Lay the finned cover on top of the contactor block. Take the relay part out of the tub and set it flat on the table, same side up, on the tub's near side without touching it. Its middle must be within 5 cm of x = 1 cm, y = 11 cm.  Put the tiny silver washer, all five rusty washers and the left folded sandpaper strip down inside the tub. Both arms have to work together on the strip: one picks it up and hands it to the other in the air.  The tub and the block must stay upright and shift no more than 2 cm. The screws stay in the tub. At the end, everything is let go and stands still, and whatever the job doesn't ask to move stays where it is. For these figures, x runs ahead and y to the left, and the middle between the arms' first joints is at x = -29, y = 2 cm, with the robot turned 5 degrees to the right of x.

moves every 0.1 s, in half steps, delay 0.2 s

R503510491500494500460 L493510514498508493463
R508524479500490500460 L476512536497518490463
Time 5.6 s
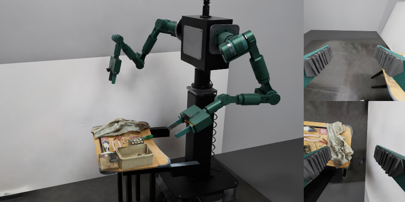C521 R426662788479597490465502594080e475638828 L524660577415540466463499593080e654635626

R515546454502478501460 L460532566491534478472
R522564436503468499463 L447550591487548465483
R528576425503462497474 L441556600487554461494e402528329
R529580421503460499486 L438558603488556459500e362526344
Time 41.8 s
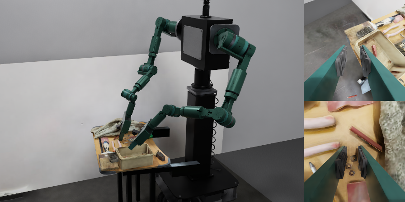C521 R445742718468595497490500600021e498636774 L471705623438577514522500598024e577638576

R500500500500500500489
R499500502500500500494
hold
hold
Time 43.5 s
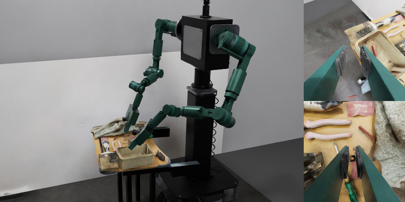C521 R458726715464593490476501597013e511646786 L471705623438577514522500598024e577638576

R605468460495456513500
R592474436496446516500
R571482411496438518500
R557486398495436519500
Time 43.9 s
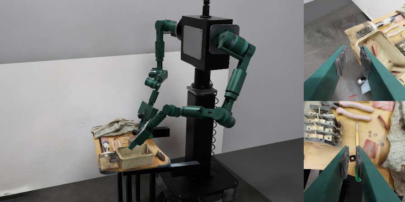C521 R482719709462589477447499585013e519649795 L471705623438577514522500598024e577638576

R547488392495436519500
R542488388493434519500e445478458
R506494387492430521500e419466453
R474498388494428521500
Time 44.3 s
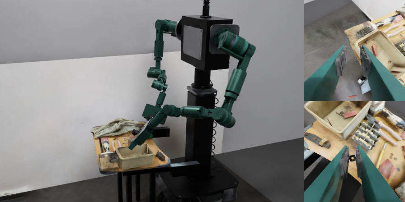C521 R494717687466583456414492550013e513647790 L471705623438577514522500598024e577638576

R446506403493438519500
R435512416492446516500
R453538448497472509500
R476556472
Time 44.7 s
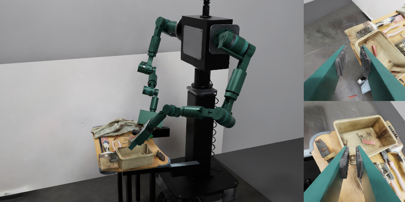C521 R489718666482577439402480503013e498637778 L471705623438577514522500598024e577638576

R499554485
R503528486
R503518491
R501514498e538518501
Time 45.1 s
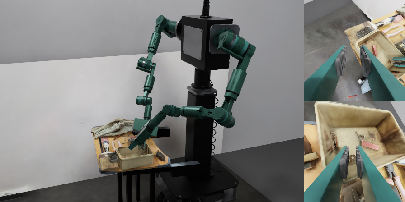C521 R483729661485576437403476494013e499628764 L471705623438577514522500598024e577638576

R502514505500504496500e519512505
R499506502
hold
Re490498503
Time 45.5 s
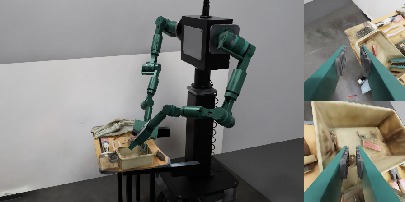C521 R484731660485576437403477495013e506629762 L471705623438577514522500598024e577638576

Re488498504
Re487500506
Re489500507
Re489500507
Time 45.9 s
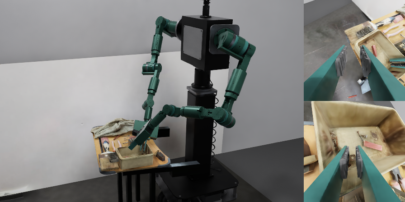C521 R484731660485576436403477495013e506629762 L471705623438577514522500598024e577638576

Re489500507
Re489500507
Re489500507
Re489502507
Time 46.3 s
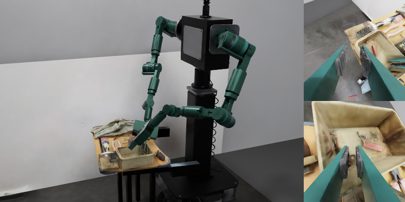C521 R484731660485576436403477495013e506629762 L471705623438577514522500598024e577638576

Re489502507
R500500500500500500514
R500498500500500500506
R501484503501498498500
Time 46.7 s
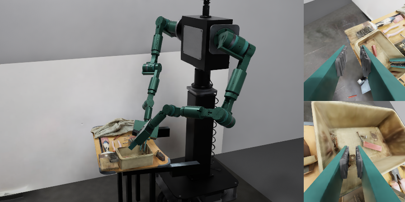C521 R484731660485576436403477495015e506629762 L471705623438577514522500598024e577638576

R500482504
R494474515503496503500e426492532
R491438535505496504500e399516582
R489404553507496503500e385522609
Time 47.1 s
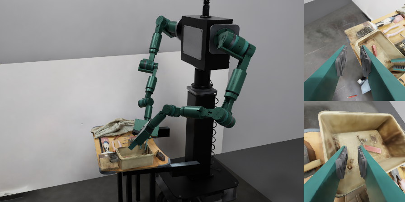C521 R485728659487575435402480497019e499628764 L471705623438577514522500598024e577638576

R463422599513494500500e373510623
R441456630517490496500e377490618
R428494631518490492500
R433500616514492490500
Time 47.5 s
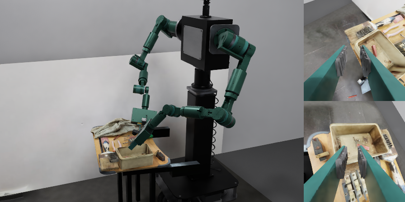C521 R481713670491578439402481491019e480629781 L471705623438577514522500598024e577638576

R431504615514492490500
R431510617514492490500
R435530610514494490500e472490571
R440550608514494490500e492504557
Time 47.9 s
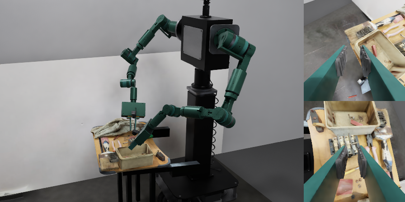C521 R467712694500585447402489482019e464624799 L471705623438577514522500598024e577638576

R457572593515494489500
R466586575515494489500
R483580545509498493500
R497570520
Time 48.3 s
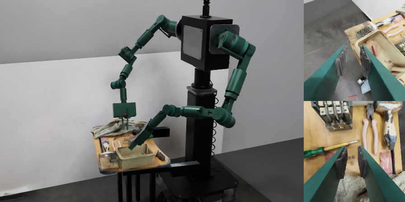C521 R454724715509589456404496474019e462624809 L471705623438577514522500598024e577638576

R504556508
R505546504
R504524501
R504508501
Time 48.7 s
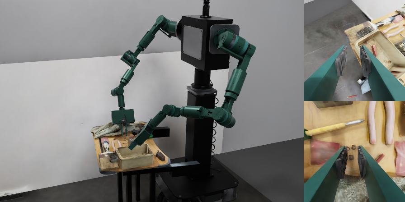C521 R453737719511590458404499473019e467629804 L471705623438577514522500598024e577638576

R503502503
hold
R501502503
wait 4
R502506501
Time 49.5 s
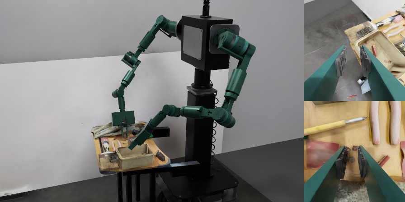C521 R454739719511590458404499473019e469630802 L471705623438577514522500598024e577638576

R502512501
R503512499
R503508499
R500504500
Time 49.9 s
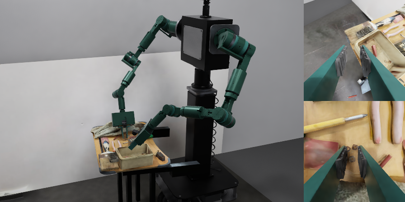C521 R454740719511590459404500473019e470630801 L471705623438577514522500598024e577638576

R500502500
hold
hold
hold
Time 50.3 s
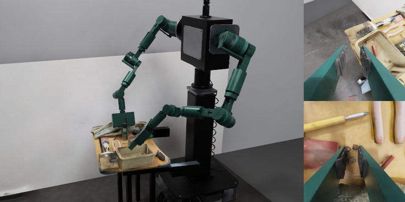C521 R454741719511590458404500473019e470630800 L471705623438577514522500598024e577638576

hold
R500502500
hold
hold
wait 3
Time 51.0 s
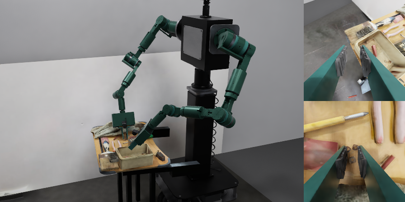C521 R454741719511590458403500474019e470630800 L471705623438577514522500598024e577638576

R500500500500498500490
R500500500500498500490
R499500497500500500495
hold
hold
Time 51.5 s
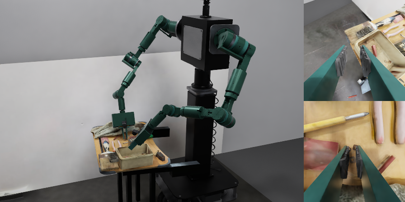C521 R454741719512590458404500473013e470630800 L471705623438577514522500598024e577638576

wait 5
R500484500
R500468500
R520446497
R541428494
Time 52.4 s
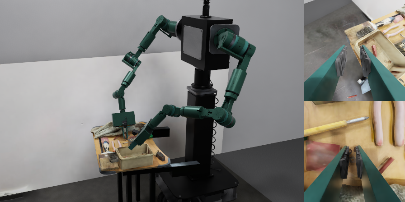C521 R455740718512590458404500473013e470630800 L471705623438577514522500598024e577638576

R571436488499498502500
R592450483
R600456473497498503500e506506507
R601460465e518516492
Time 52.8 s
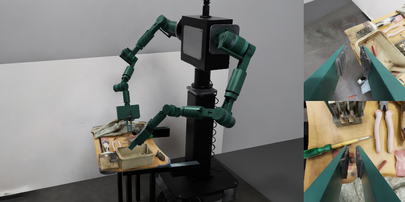C521 R465726716511590458403500475013e463626809 L471705623438577514522500598024e577638576

R584468442494502504500
R571476420490506509500
R560484407488508508500
R554488401488506508500
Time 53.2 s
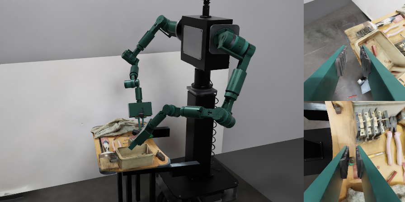C521 R484718706508589455403497477013e467628805 L471705623438577514522500598024e577638576

R543490396488508508500
R538490392488508508500e577524426
R502496392485510511500e572516433
R470500393481514512500
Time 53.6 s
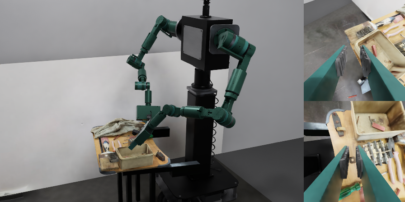C521 R494717685499585448402488483013e478633791 L471705623438577514522500598024e577638576

R453512410482512513500
R451522426486510510500
R470542455492506505500
R491558478
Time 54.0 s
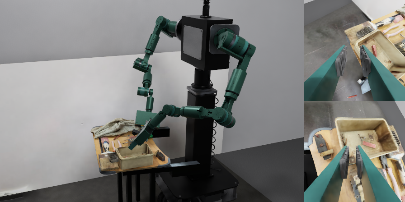C521 R487719665487578438402479494013e490633777 L471705623438577514522500598024e577638576

R500554489
R504526489
R503520493
R500514500e539518499
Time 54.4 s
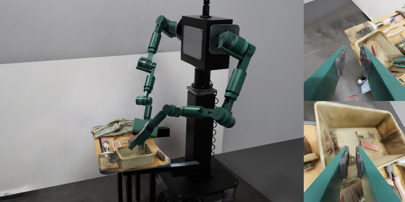C521 R483729661484576437403475494013e499628764 L471705623438577514522500598024e577638576

R500514506500504496500e520512503
R499506502
R501500498
hold
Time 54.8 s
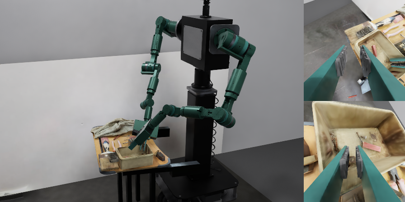C521 R484731660485575436403476495013e505629762 L471705623438577514522500598024e577638576

hold
hold
hold
R500500500500500500506
R500500500500500500506
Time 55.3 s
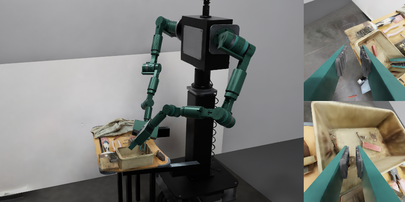C521 R484731660485575436403476495013e506629762 L471705623438577514522500598024e577638576

R500482504501504498500
R501466509501506498500
R493428531504512500500e477564602
R488402555507522498500e490576618
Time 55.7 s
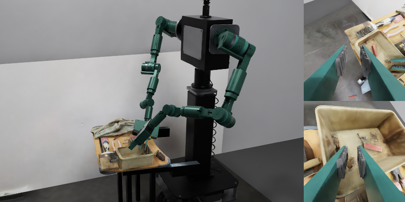C521 R485729659486575435402480498018e505631765 L471705623438577514522500598024e577638576

R458416595510552491500e519572610
R433446618510574485500e541554579
R424488619511572481500
R425500609510568480500
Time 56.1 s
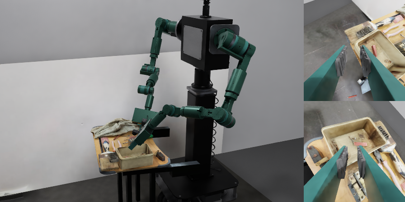C521 R480713669475578443403486522018e505641781 L471705623438577514522500598024e577638576

R424502606508568479500
R427508605508570479500
R433530601508572479500
R437550594508572478500e485492484
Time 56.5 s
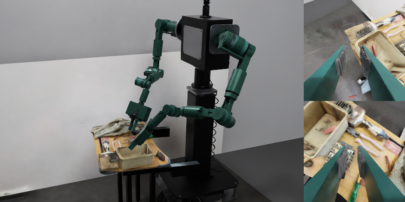C521 R464713693464586465426496567018e511645786 L471705623438577514522500598024e577638576

R451570580508568479500e470482472
R457580565507562481500
R476576536504536489500
R489564513501512496500
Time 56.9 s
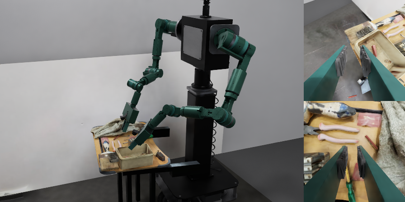C521 R452722710464593487465500594018e509644783 L471705623438577514522500598024e577638576

R497552503
R498542499
R498520499e480492497
Re488498504
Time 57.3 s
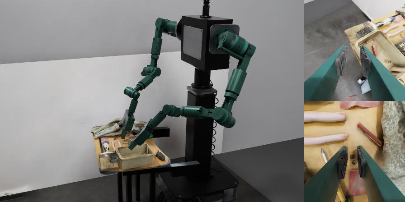C521 R449738716468595495481499598018e504640777 L471705623438577514522500598024e577638576

hold
hold
hold
R496506500
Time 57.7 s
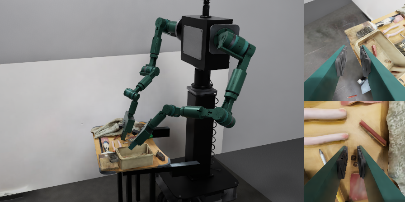C521 R450740715468595494481500598018e502639776 L471705623438577514522500598024e577638576

R493512502
R495510502
R499506502
R500504500
R500504500
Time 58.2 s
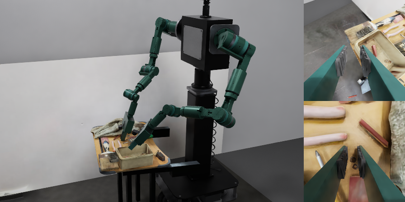C521 R449742715468595494481499598018e501638776 L471705623438577514522500598024e577638576

hold
Re490498505
Re490498505
hold
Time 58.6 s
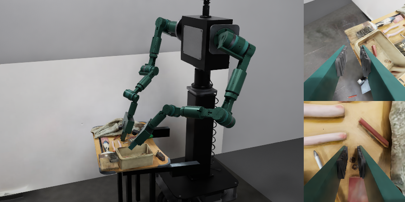C521 R449742716469595495481499598018e501638775 L471705623438577514522500598024e577638576

hold
hold
R498500499498502499490
R498500499500502500490
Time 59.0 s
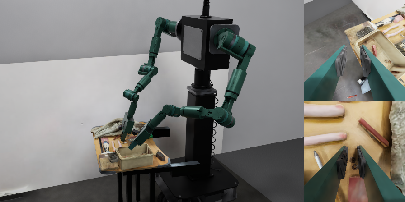C521 R449742716469595495481499598018e499637776 L471705623438577514522500598024e577638576

hold
hold
hold
hold
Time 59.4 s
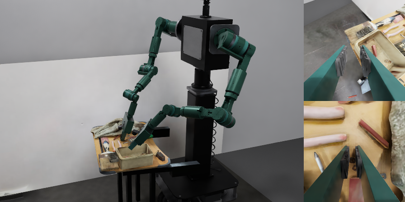C521 R448742715468595495481499598012e499637776 L471705623438577514522500598024e577638576

R501500498500500500505
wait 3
R500482500
R500464500
R528444500499492502500
R554430499499486504500
R586444498498478506500
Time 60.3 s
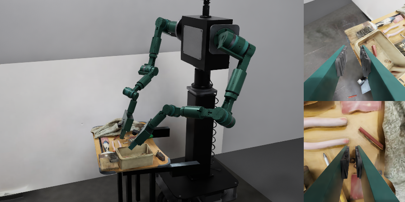C521 R448736715467594494481500598012e502640779 L471705623438577514522500598024e577638576

R605456494497472507500
R614462491499470508500e547524552
R611460482497470509500e536516541
R596468455495456513500
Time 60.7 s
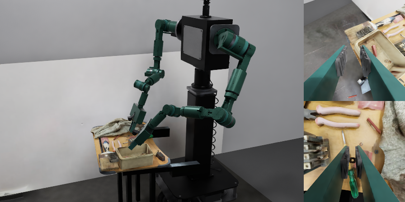C521 R464725713465593487467501594012e512647789 L471705623438577514522500598024e577638576

R583476431496444518500
R565482411493440519500
R555486399493438519500
R542488392493436519500
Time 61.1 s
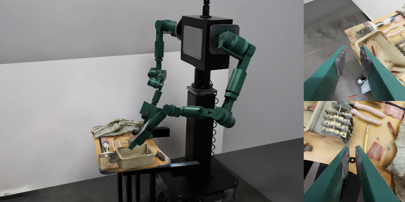C521 R487718703463588471434497575012e516649794 L471705623438577514522500598024e577638576

R537490390492434521500
R500494391492434521500
R468498390492432521500
R445506407493440519500
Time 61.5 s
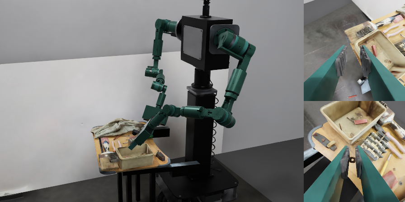C521 R495717680471581450407489536012e509644787 L471705623438577514522500598024e577638576

R439516422494450517500
R458540452497474509500
R480554473
R499554487
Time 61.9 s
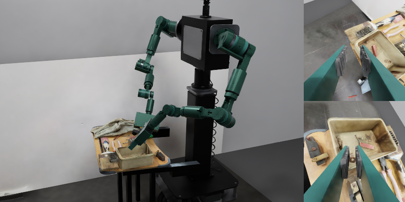C521 R485721663484576437403477497012e495633774 L471705623438577514522500598024e577638576

R503526486
R503518491498504495500
R502514501e538520501
R497514507500506496500e518512503
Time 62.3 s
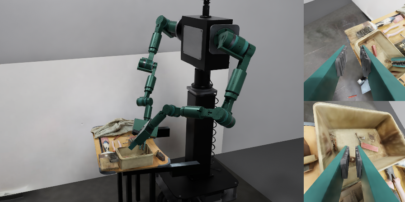C521 R484729659484575436403475494012e501627762 L471705623438577514522500598024e577638576

R499506504
hold
hold
hold
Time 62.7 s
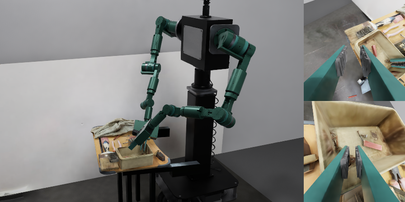C521 R484731660485576437403477495012e505629763 L471705623438577514522500598024e577638576

hold
R500500500500500500514
R500500500500500500505
R501484503
R502466507503502499500
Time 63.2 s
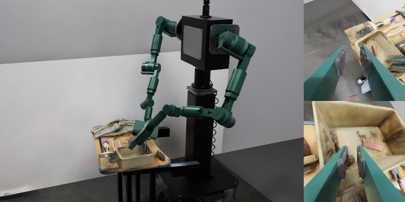C521 R484731660485576436403477495019e505630763 L471705623438577514522500598024e577638576

R496432528506504500500e483564598
R490404550509510499500e492574612
R463426593515526493500e496560603
R441458612518538487500e492538578
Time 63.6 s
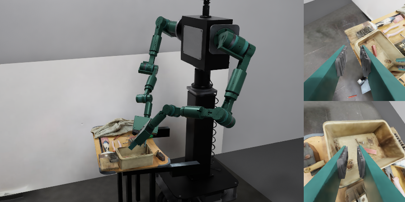C521 R485720660486576437402481499017e502635772 L471705623438577514522500598024e577638576

R432490613519538484500
R432498607516536485500
R432506609517538483500
R432510609517538483500
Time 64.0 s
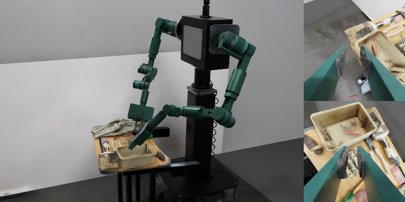C521 R473712681479585451403489521017e499643788 L471705623438577514522500598024e577638576

R436532602515538482500
R441554595515538482500
R455572579517536483500
R466582562514534484500
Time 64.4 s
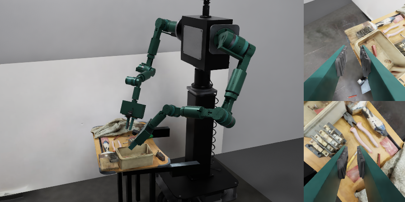C521 R460717703479592467412497547017e496644794 L471705623438577514522500598024e577638576

R481576534507520492500
R491564514503506499500
R499550504
R500540500
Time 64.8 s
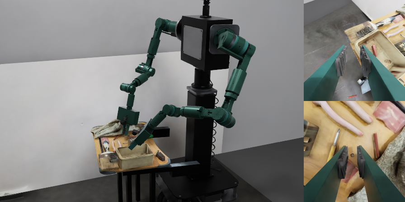C521 R453733715482596479423499563017e495644793 L471705623438577514522500598024e577638576

R501522498
R500506500
hold
hold
